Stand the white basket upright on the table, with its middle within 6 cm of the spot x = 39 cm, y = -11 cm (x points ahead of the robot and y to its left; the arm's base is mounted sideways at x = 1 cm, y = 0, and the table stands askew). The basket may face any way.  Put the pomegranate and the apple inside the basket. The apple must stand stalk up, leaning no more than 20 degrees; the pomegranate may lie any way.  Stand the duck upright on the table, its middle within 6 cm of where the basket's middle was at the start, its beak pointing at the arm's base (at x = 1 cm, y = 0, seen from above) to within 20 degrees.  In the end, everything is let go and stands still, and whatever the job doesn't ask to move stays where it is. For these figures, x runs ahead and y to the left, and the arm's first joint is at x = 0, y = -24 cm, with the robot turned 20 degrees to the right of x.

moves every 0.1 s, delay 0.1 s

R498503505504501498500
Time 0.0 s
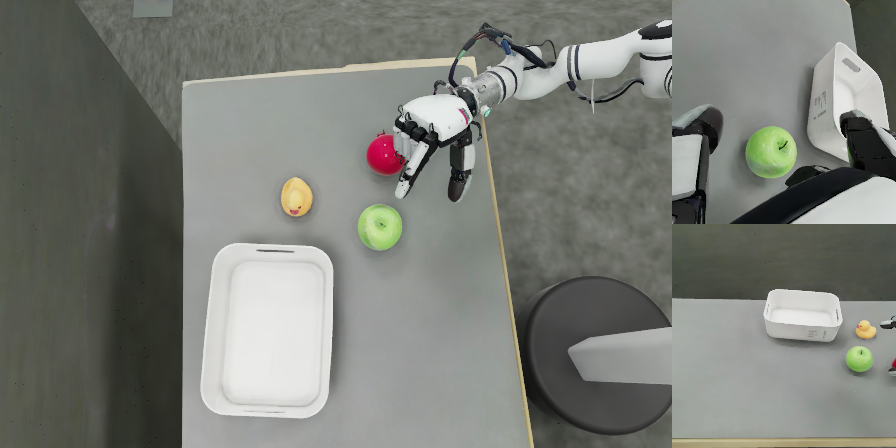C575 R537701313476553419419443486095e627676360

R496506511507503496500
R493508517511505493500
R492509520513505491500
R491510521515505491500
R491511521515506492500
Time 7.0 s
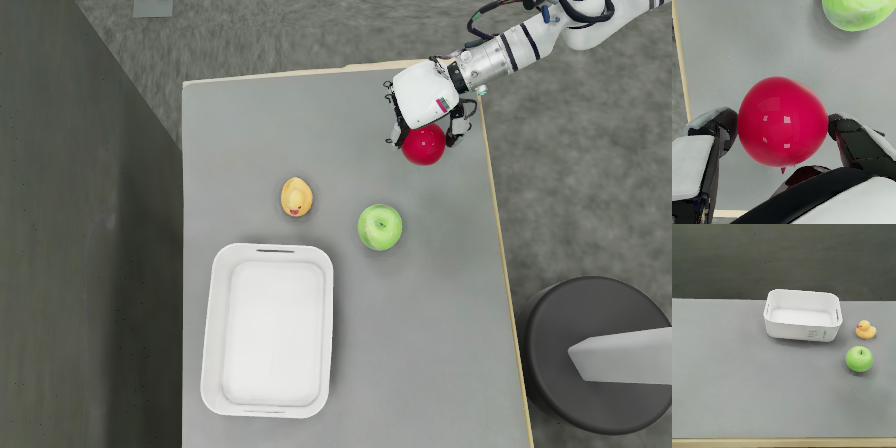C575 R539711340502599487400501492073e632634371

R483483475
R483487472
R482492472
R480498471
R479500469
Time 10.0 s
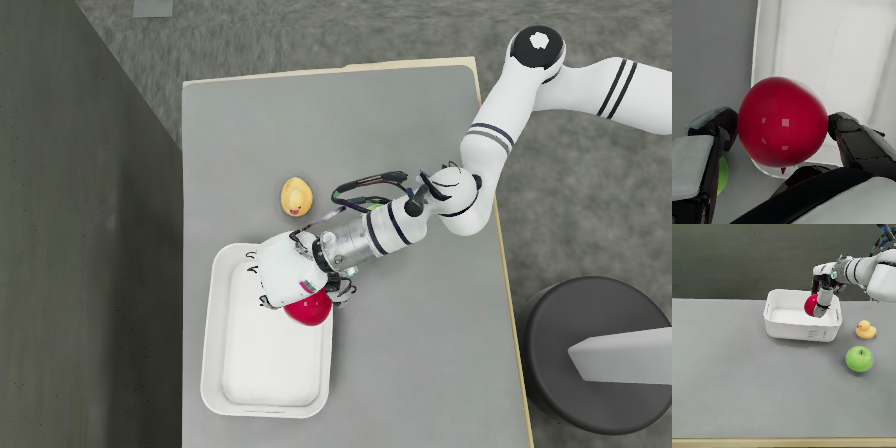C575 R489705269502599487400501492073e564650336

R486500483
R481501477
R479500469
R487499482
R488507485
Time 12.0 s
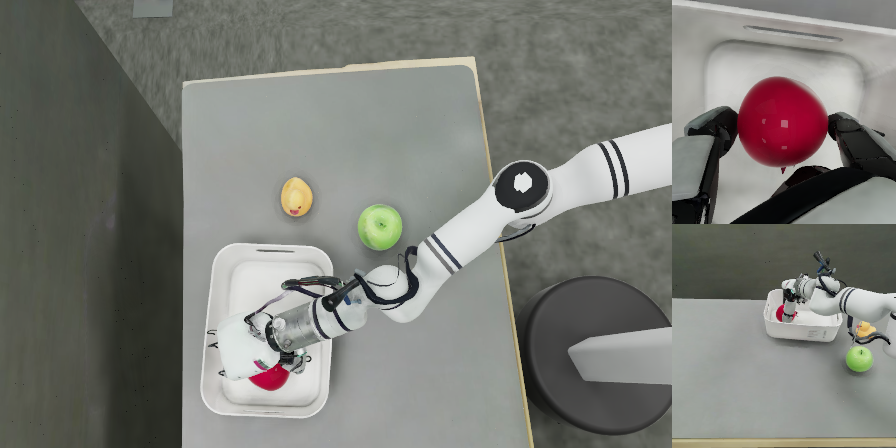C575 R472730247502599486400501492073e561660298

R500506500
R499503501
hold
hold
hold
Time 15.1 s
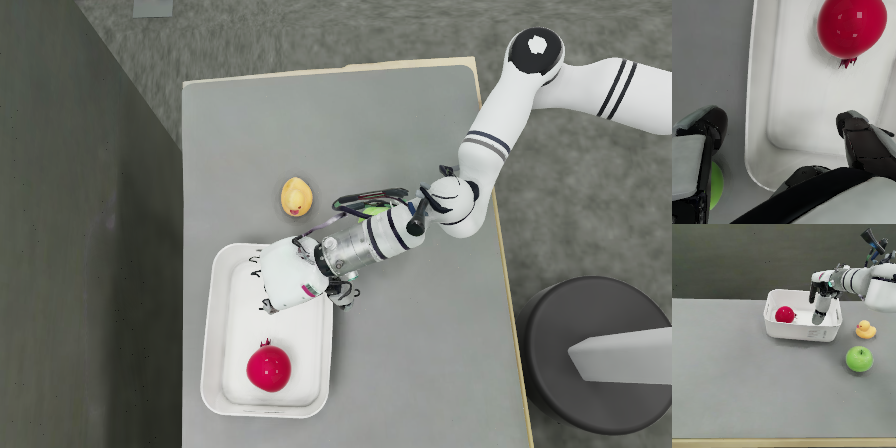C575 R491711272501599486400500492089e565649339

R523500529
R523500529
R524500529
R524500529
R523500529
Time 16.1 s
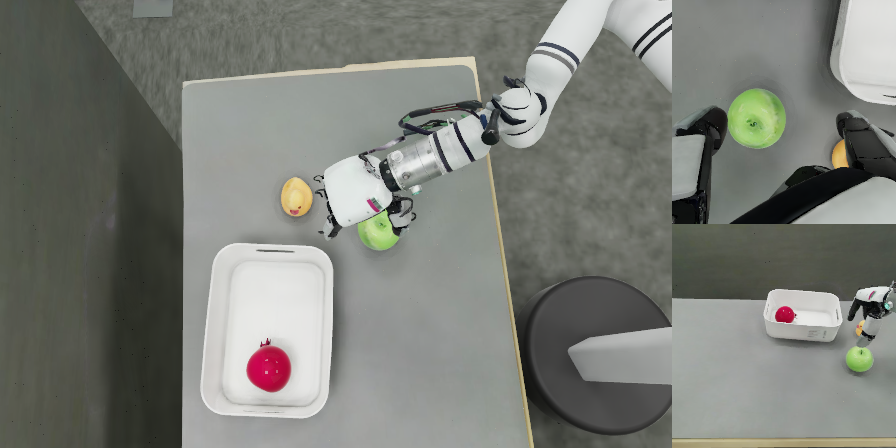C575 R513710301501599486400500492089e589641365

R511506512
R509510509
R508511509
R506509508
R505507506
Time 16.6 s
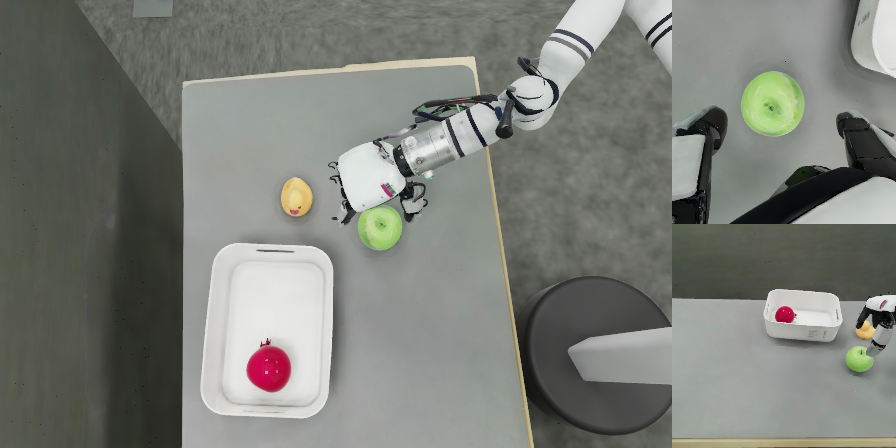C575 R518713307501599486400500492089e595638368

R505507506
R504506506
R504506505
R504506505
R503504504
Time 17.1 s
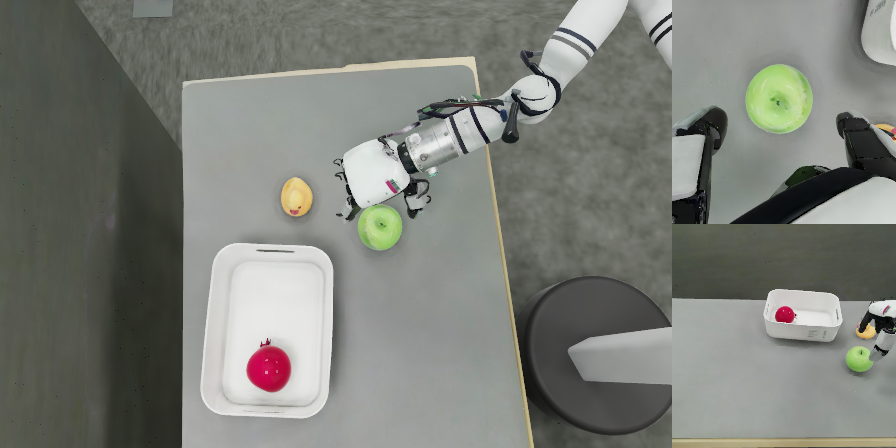C575 R520716309501599486400500492090e597638368

R502502503
R501501501
hold
hold
R501513498
R501523497
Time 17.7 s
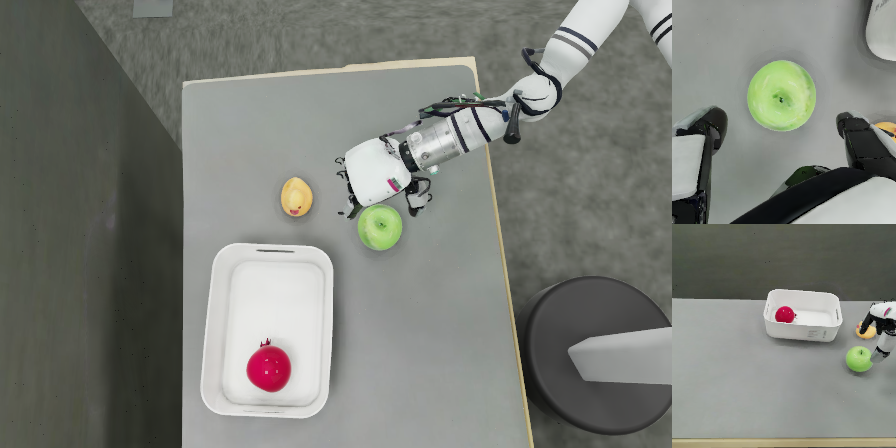C575 R520717310501599486400500492090e597638368

R502520499
R500515500
R499514498
R500515498
R500512499
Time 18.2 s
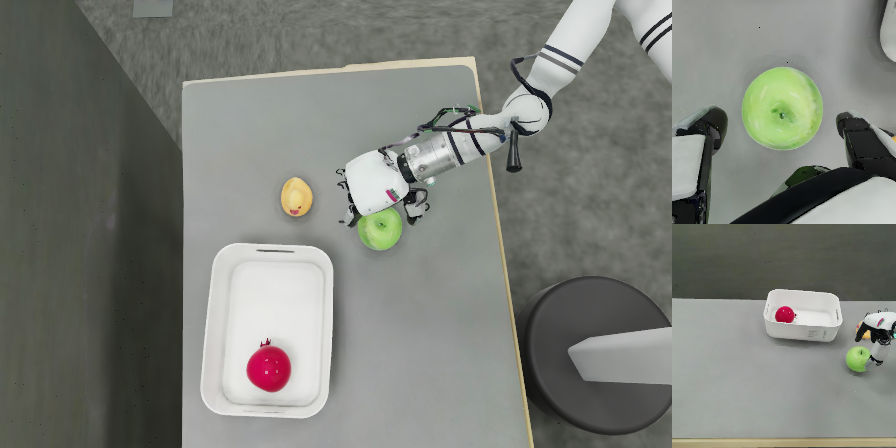C575 R521726309502599486400501492090e592640366

R500509500
R500508499
R500508499
R501508499
R500508499
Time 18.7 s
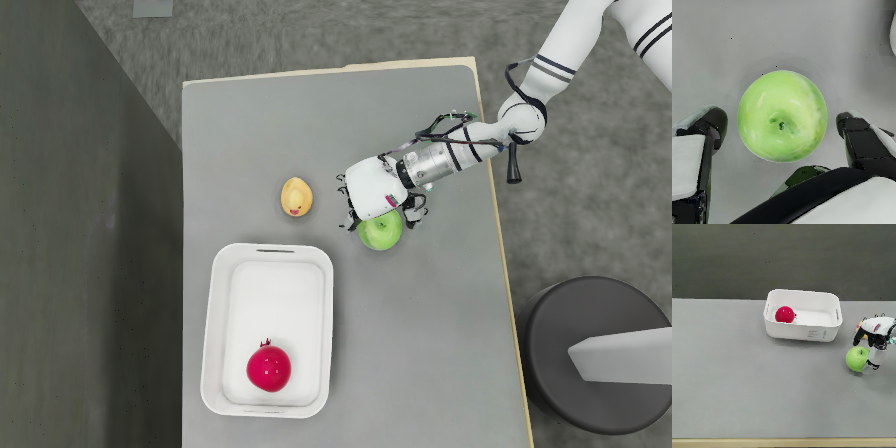C575 R521730308502599486400500492090e590642365

R500504499
hold
hold
hold
R500500500500501501460
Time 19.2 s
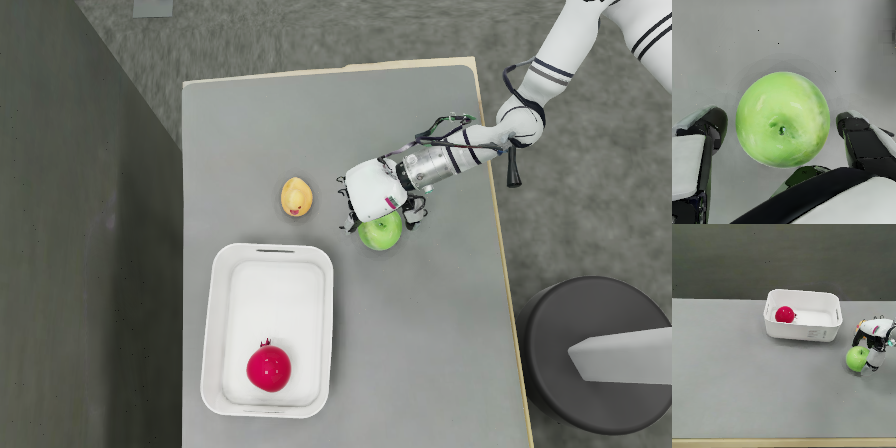C575 R521732308502599487400501492090e589643364

R500500500500501501460
R501501499500500500460
R501501499500500500460
R500500499500500500460
R500500499500500500460
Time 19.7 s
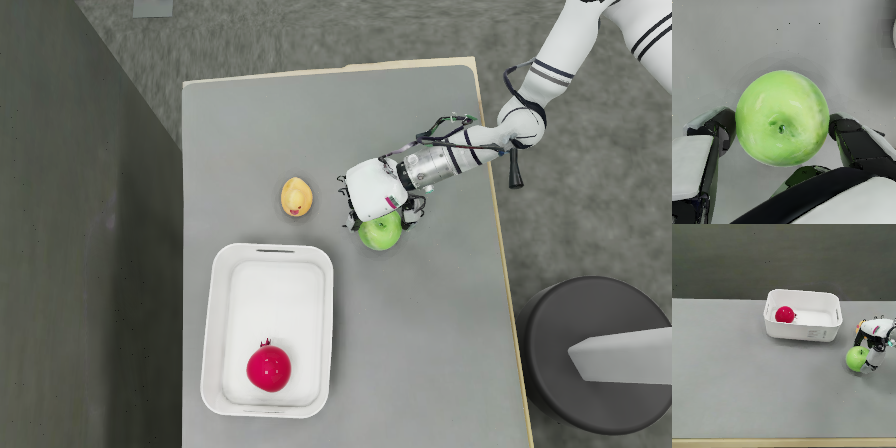C575 R521732308501599487400500492074e589642364

R501485500
R501470500
R496451498
R494442496
R483444484496501500490
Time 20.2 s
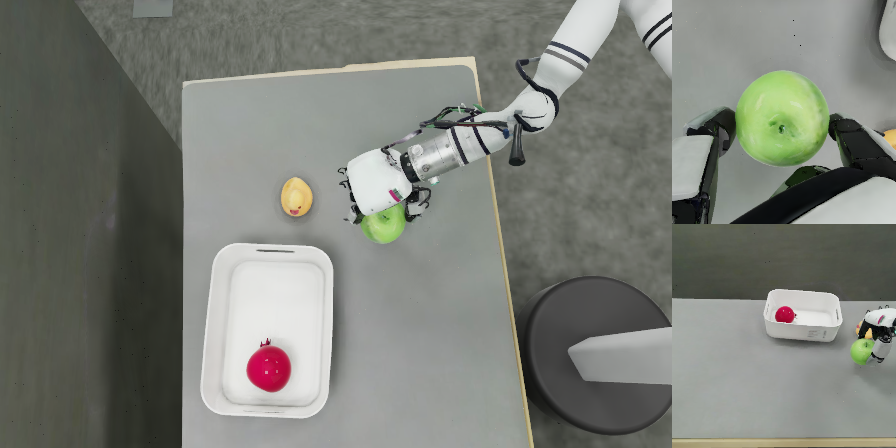C575 R521719309501600490400500491074e594639367

R474451475496502499490
R482471480496502499490
R494489492496502500490
R499500503
R499500504
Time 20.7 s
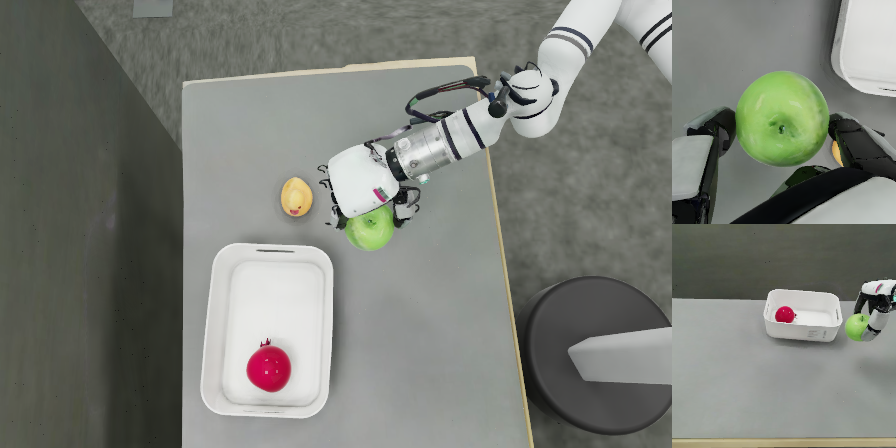C575 R514704302501599486400500492074e592639366

R499500502
R499500502
R499500502
hold
hold
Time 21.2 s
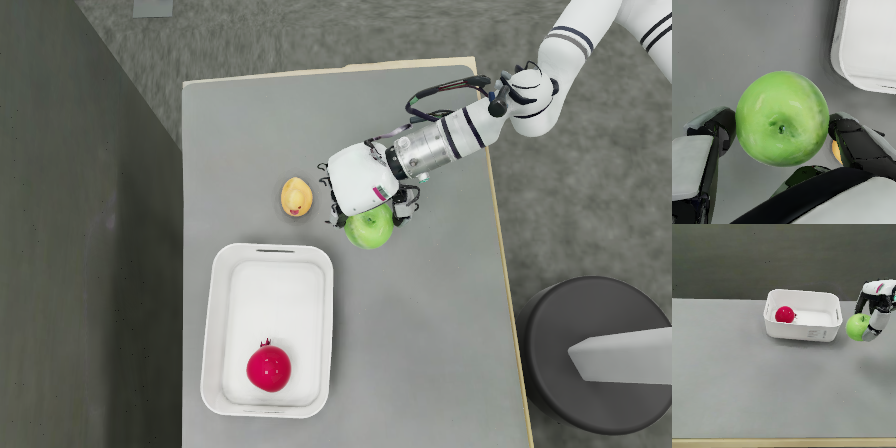C575 R514704303501599486400500492074e591640366

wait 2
R490500492
R480501484
R474500476
R472499476
R473499477
R473500478
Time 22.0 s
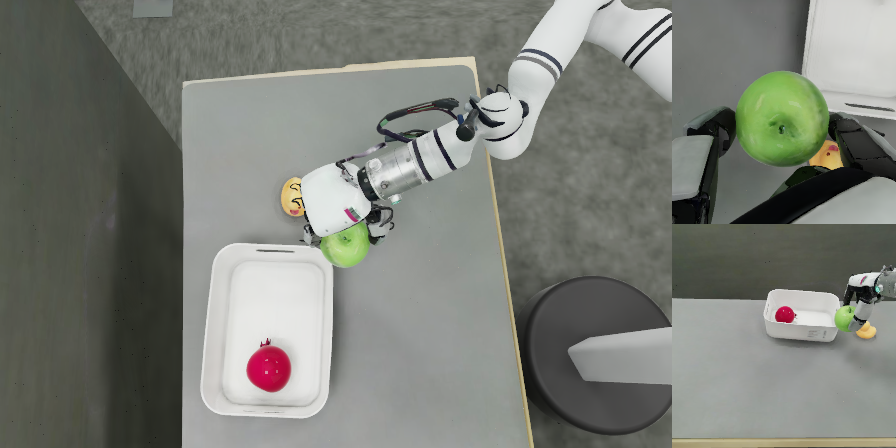C575 R503704294501599487400500492074e581642359

R472500477
R472500476
R472500475
R472501476
R473501476
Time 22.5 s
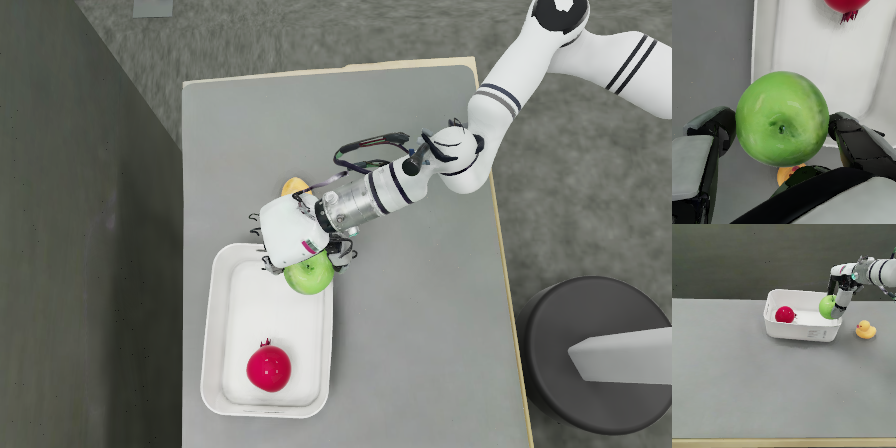C575 R489705283501599487400500492074e569643346

R474508478
R475514478
R478518480
R485525486
R491531491
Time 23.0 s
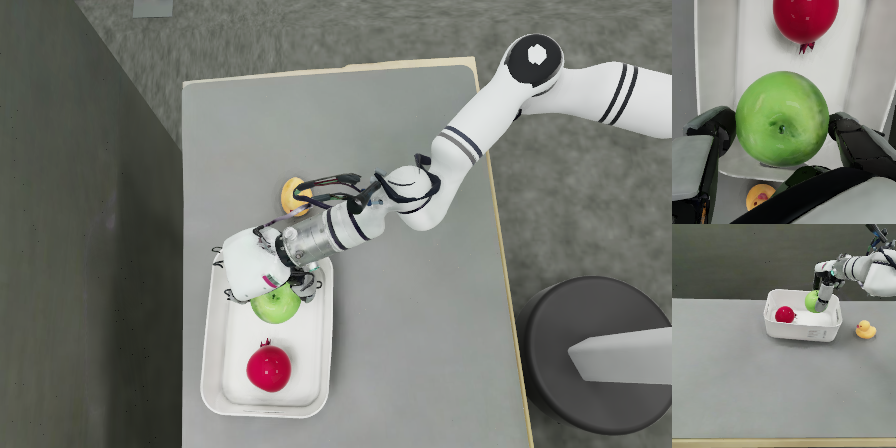C575 R476710273501599486400499492074e561646332

R494532494
R496520494
R498515497
R499514498
R500515498
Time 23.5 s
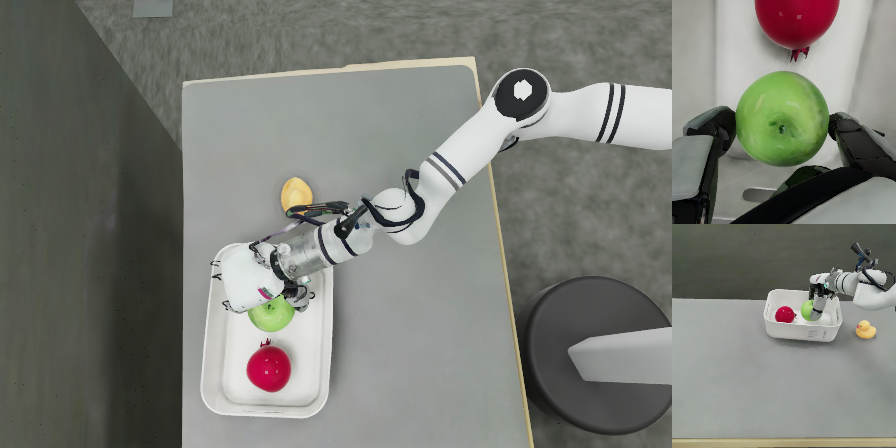C575 R474723272501599487400500492074e560653325

R500512497
R500509498
R501507498
R500507497
R500507497
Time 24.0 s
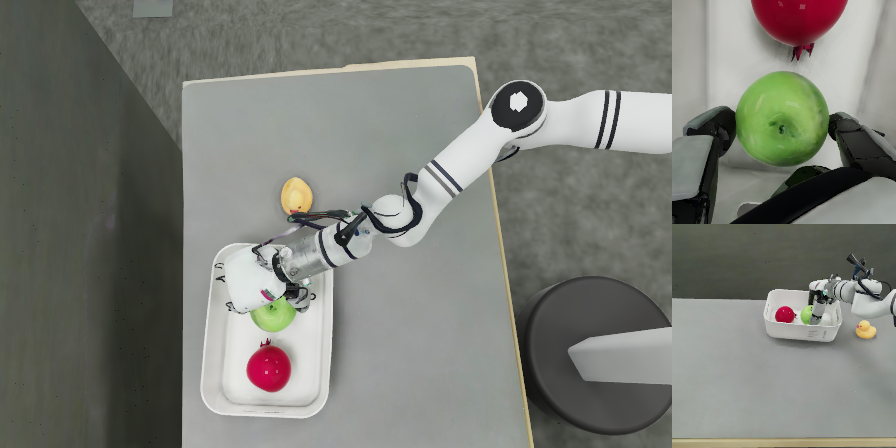C575 R474728272501599487400500492074e561656324

R501507497
R500505498
R500502497
R501500497
R501500498
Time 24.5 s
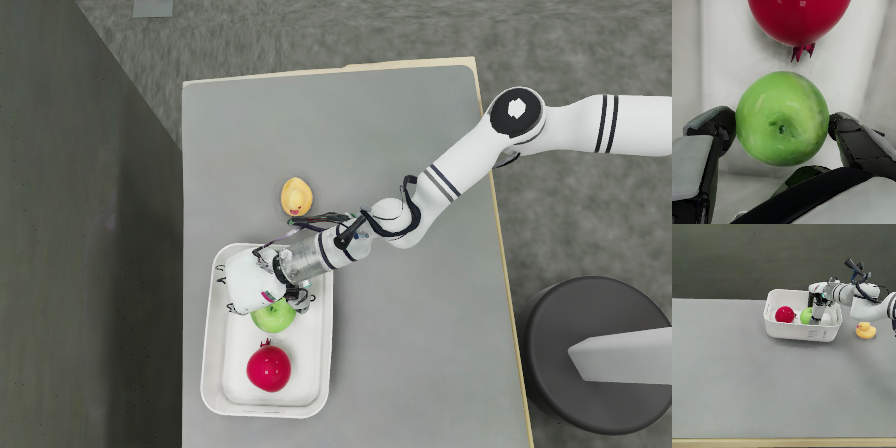C575 R473731272501599487400500492074e561658323

R501500498
R501500498
hold
R500499499500500500526
R500498499500500500526
R500499499500500500522
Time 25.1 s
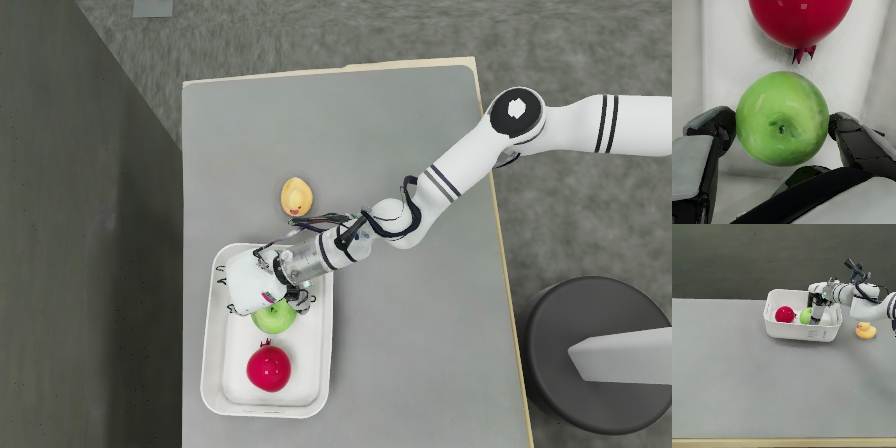C575 R474731271501599486400500492077e561658323

R500499500500500500513
R499499500501500500508
R499499500501500500506
R499499500500500500505
R500500501500500500505
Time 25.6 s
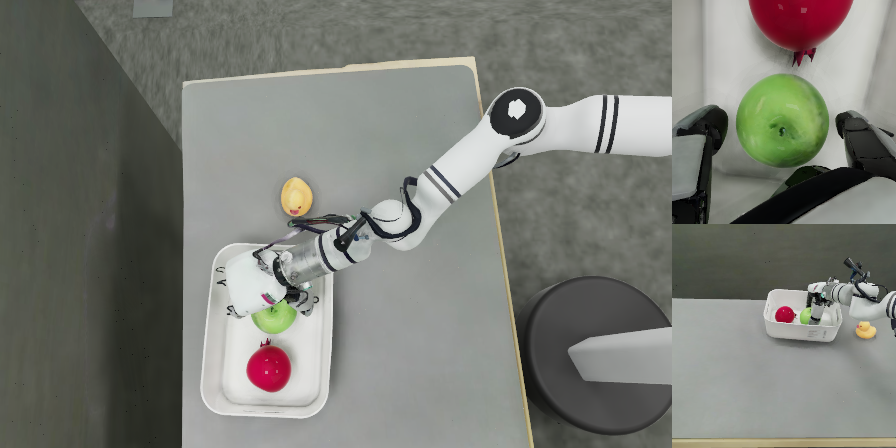C575 R474730271501599487400500492089e561657323

hold
R501487500
R501474499
R506461492
R514457487
R520467481502502500500
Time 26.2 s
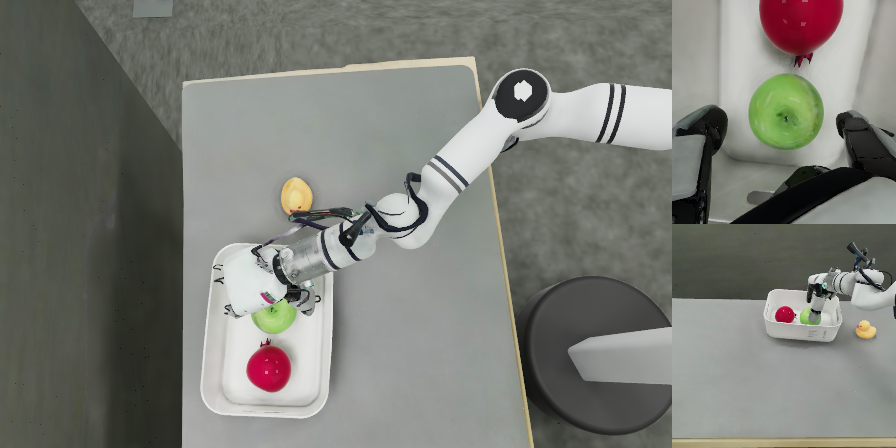C575 R475719269501599487400500492089e560651325

R523479478505504500500
R524487478506504500500
R524491476504503500500
R524496478504503500500
R522498479504502500500
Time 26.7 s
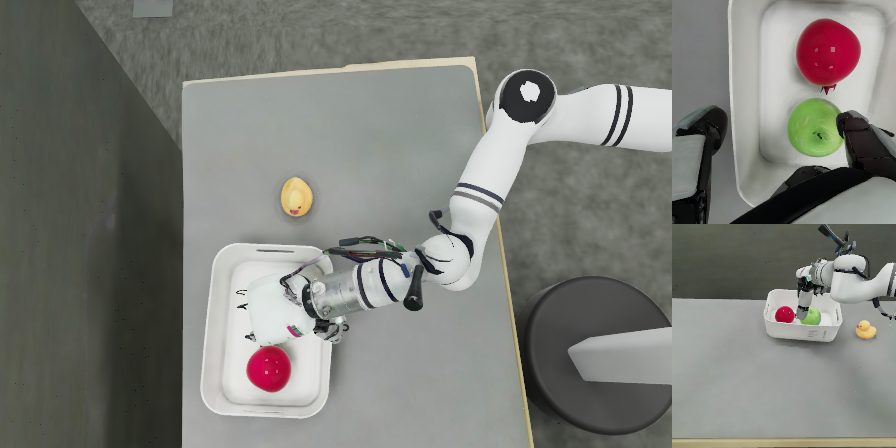C575 R487710258501600493400501499089e558645320

R515498485
R511501490502501501500
R510503491502502501500
R511504490502501500500
R509505493502501500500
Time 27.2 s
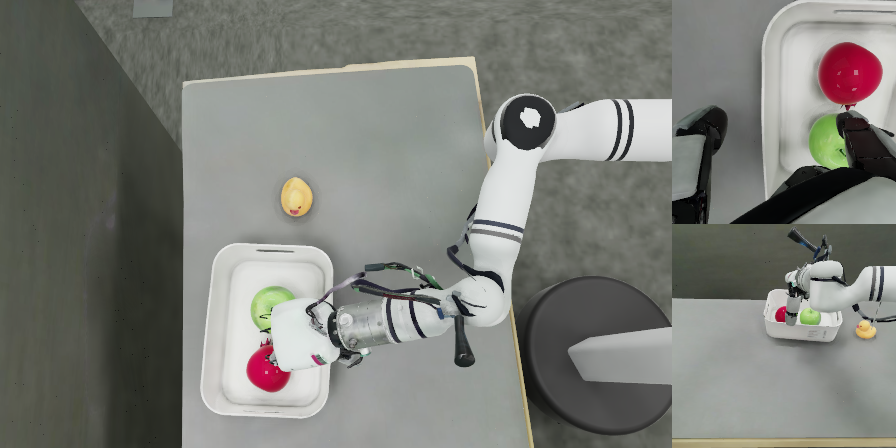C575 R494710251500600497400500502089e557645312

R507504495502501500500
R506504495
R505503495501501500500
R505503495502501500500
R506503495
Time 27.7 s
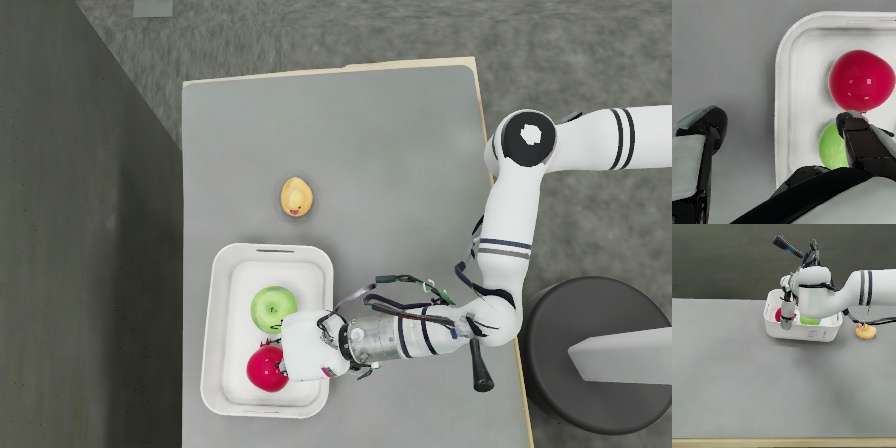C575 R497712248500600499400500504089e557646308

R504502497
R502502500
hold
hold
R501511500500501499460
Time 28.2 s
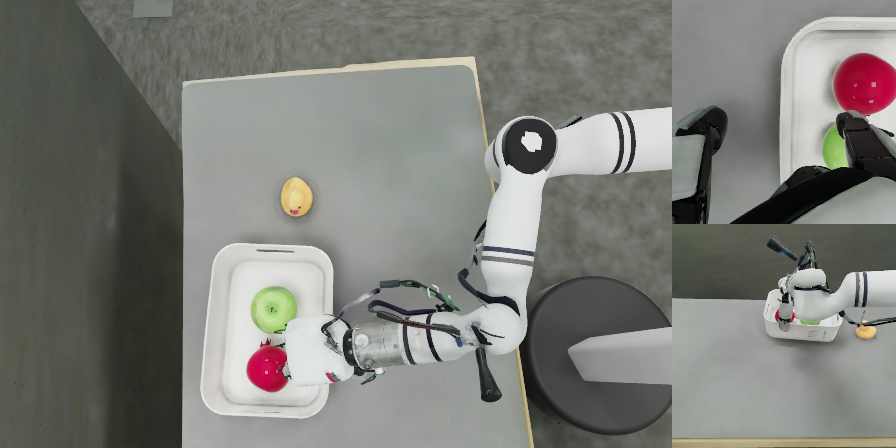C575 R498712247500600500400500504089e557646306

R501518500500501499460
R501516500501500500460
R500512500501499500477
R500511499500500500488
R500512500
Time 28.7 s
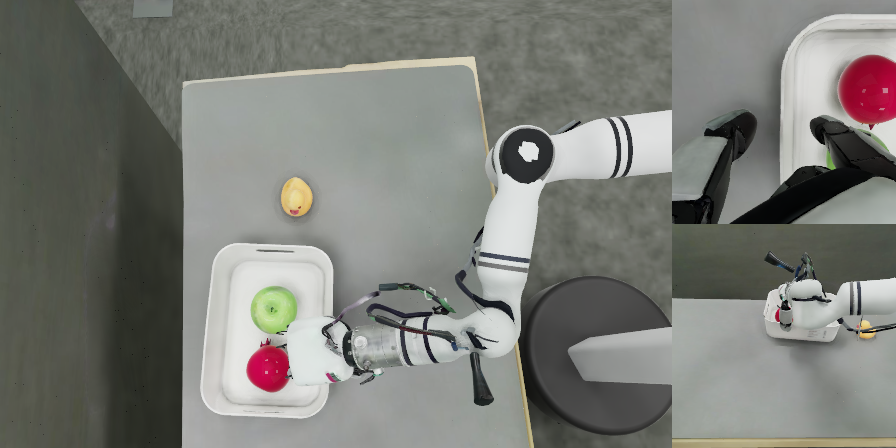C575 R498718247500600501400500505044e557649305

R500509500
R500508500
R500508499
R501508499
R501508500
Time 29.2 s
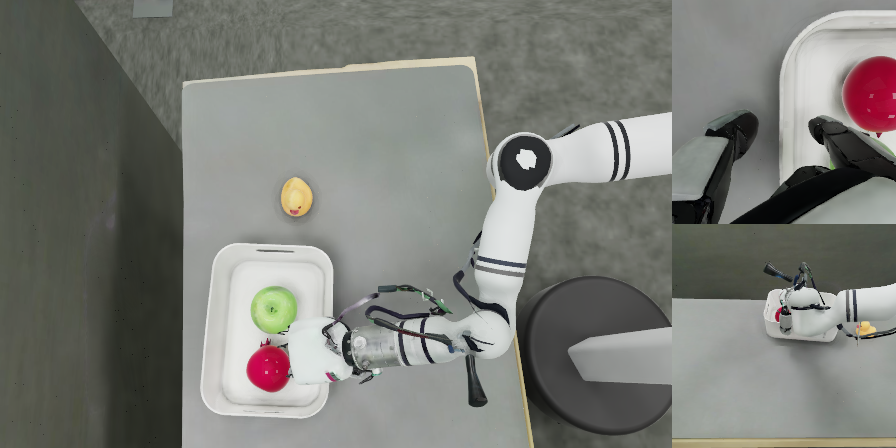C575 R498723248500600500400500505043e558651304

R500505500
hold
hold
hold
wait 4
R500500500500500500460
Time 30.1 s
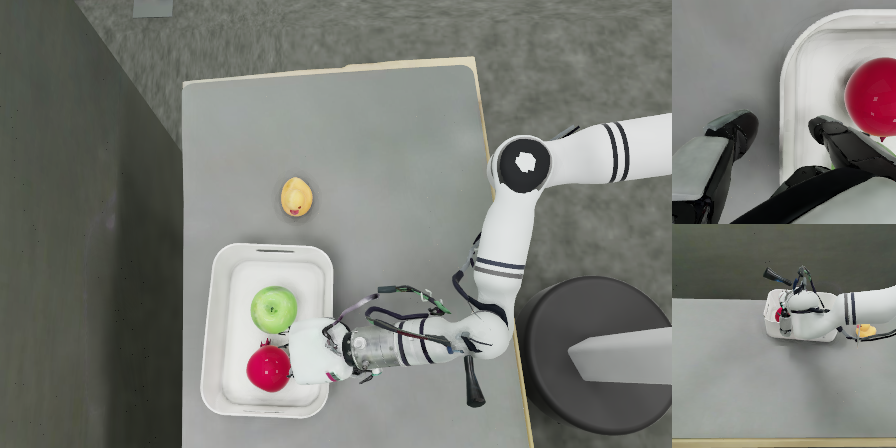C575 R498724248500600501400500505043e558652304

R500500500500500500460
R500500500500500500475
R500500500500500500495
hold
hold
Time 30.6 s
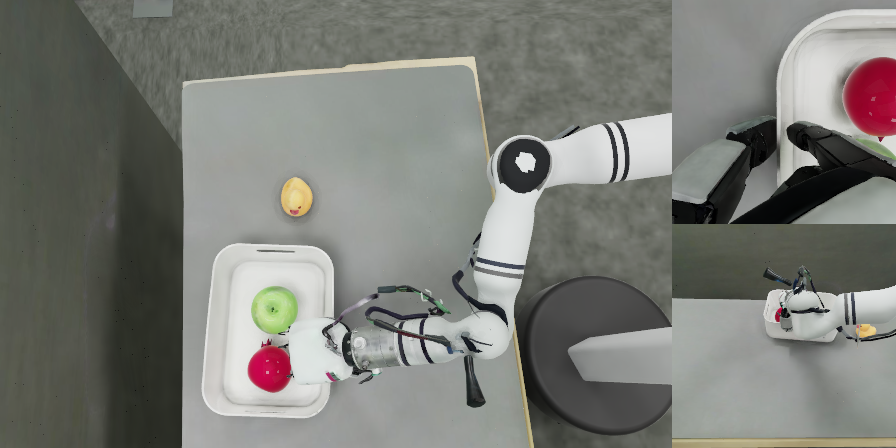C575 R498724248500600501400500505003e558652304

hold
R508500500500499500500
R515499500
R522499501500497500500
R527499502500497500500
R532499502501497500500
R535498501501496500500
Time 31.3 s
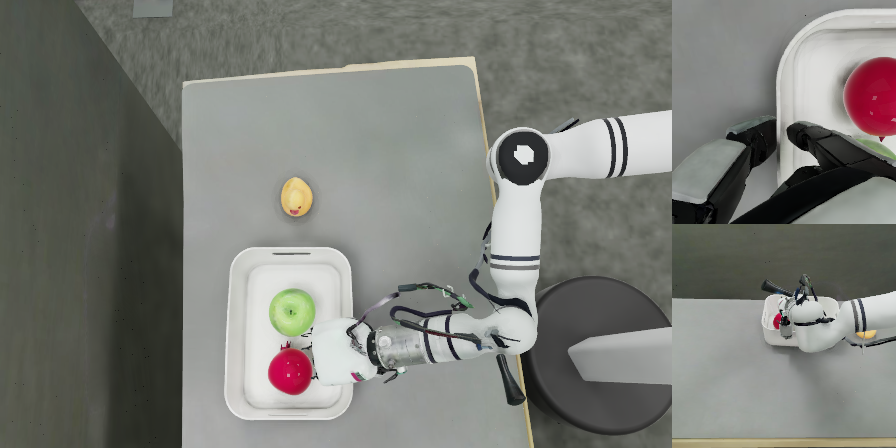C575 R508724247501600500400501501003e558652307

R525498500
R525499500500498501500
R530499499500497501500
R530500497500496500500
R529499495500497500500
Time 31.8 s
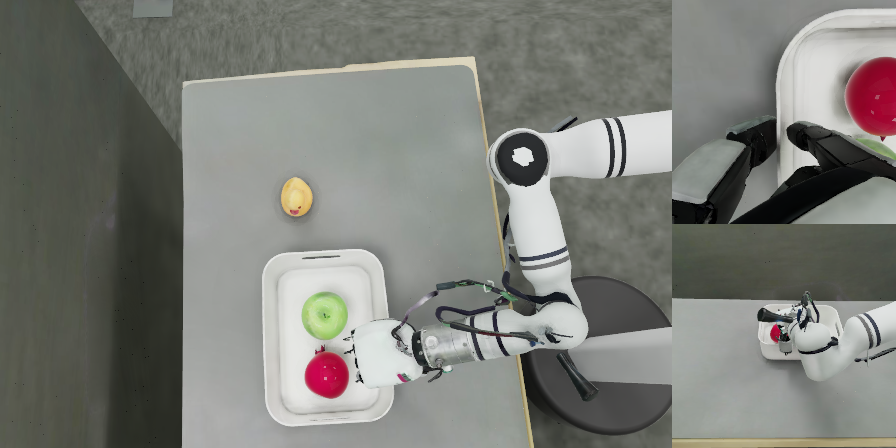C575 R524724247501600501400501496003e558653307

R532498495500497501500
R529499494500497501500
R528499493500497500500
R531499492500496500500
R528499492500496500500
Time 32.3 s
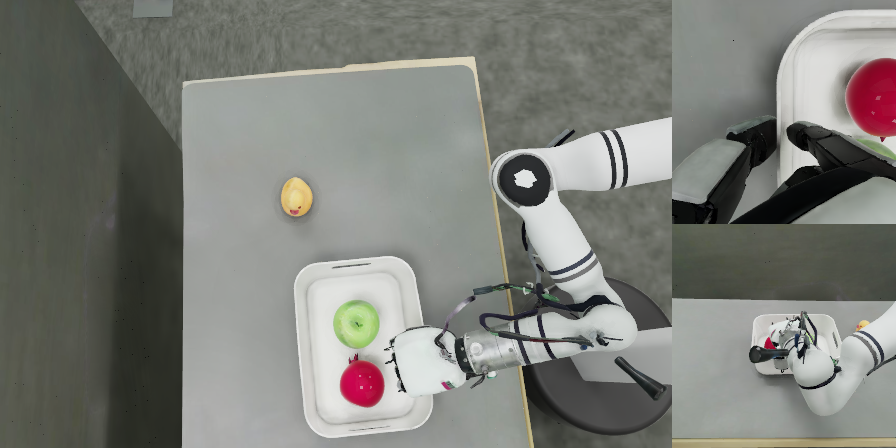C575 R539724244500600501400501491003e559656301

R528499491500497500500
R531498489499497501500
R528499489499497500500
R526499489500497500500
R526499488500497501500
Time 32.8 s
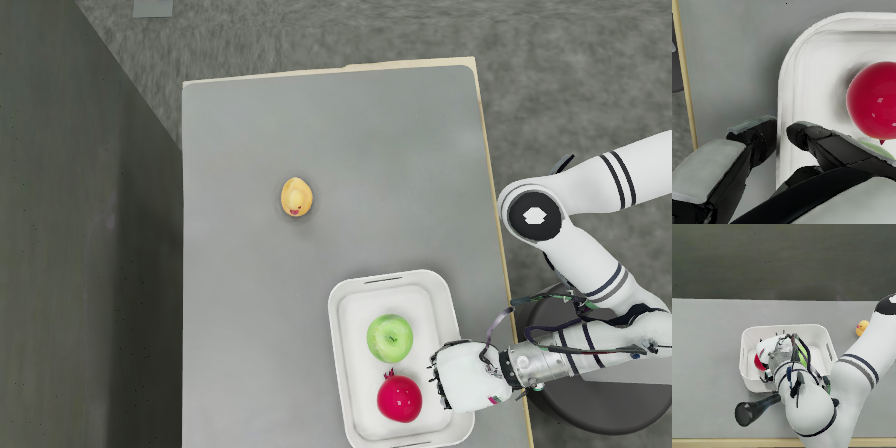C575 R553724239500600501401501485003e563660291

R526500488500497500500
R515499493
R510499494500499500500
R511499494
R512500493500499500500
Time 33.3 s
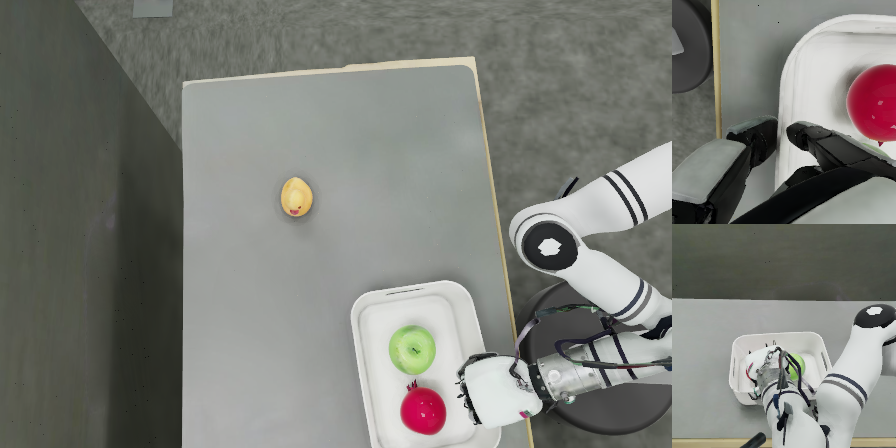C575 R563724234500600501402500481002e567663283

R509500495e504496489
R507500496500499500500e502494491
R505499497
R505498497
R505499496499499501500
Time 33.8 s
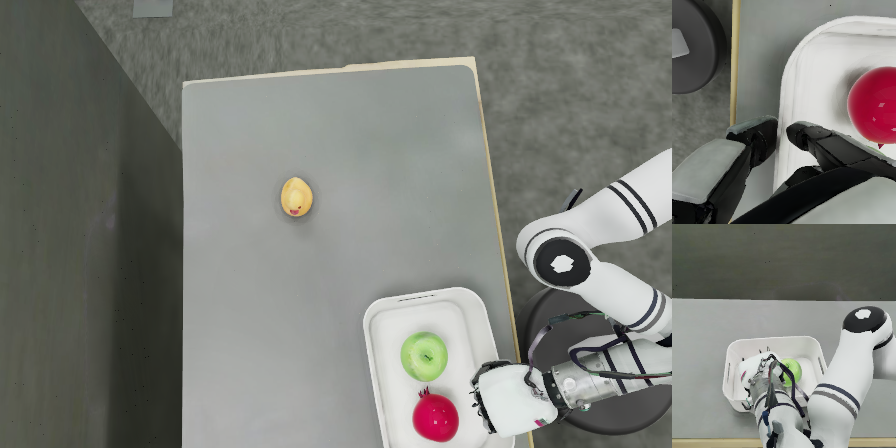C575 R568724232501600501402501479002e569662278

R505499496
R503499498
hold
hold
hold
